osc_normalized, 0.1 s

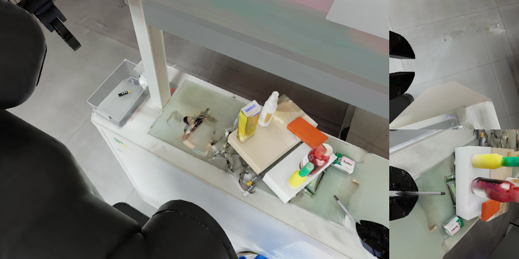R 316 -532 62, 53 50 -68, 80 -56 21, 5. L 407 389 125, 22 2 -97, -27 -96 -8, 20. Camera 35 -246 706, 43 24 -87, 49 -87 0

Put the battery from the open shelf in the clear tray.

[0.009, -0.022, -0.035, 0.046, -0.008, -0.037, 1.00, 0.000, 0.000, 0.000, 0.000, 0.000, 0.000, 0.63]
